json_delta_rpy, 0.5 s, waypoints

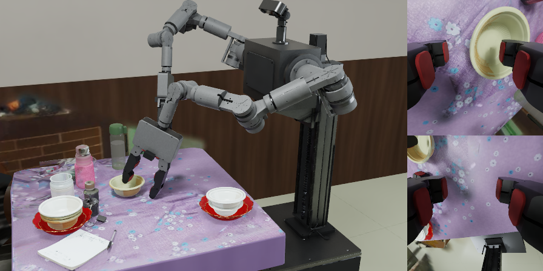R 444 -218 160, 14 30 -95, -41 -85 -33, 106. L 609 -3 42, 29 -24 -93, 68 -63 38, 106. Camera 945 1678 881, -32 -88 -34, -94 34 0

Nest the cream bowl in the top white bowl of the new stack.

{"left": {"position": {"x": -0.2, "y": -0.5, "z": 0.4}, "rotation": {"roll": 0.0, "pitch": 0.0, "yaw": -0.1}, "grip": 0.16}}
